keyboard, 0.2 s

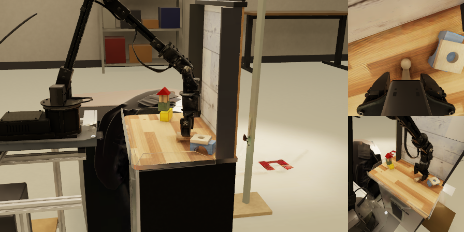R 37 338 974, 3 100 1, -14 1 -99, 55. Camera 375, 0 30 95, 100 0 0

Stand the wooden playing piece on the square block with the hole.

> f7 s1
